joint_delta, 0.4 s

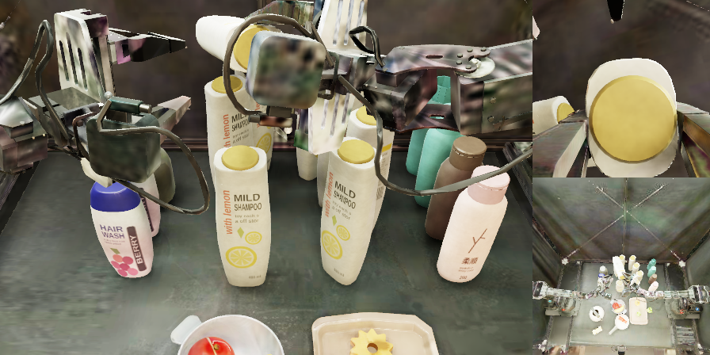R joints -2 -7 20 -92 39 30, 149 9 344, 65 74 -17, 35 -10 93, 37. L joints -3 -20 40 95 46 -25, 146 85 317, 70 -70 -16, 20 -3 98, 51. Camera -303 -12 577, 75 2 -66, 1 -100 -1

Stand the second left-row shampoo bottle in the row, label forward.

R493518544364489567463 L500501501502498499501
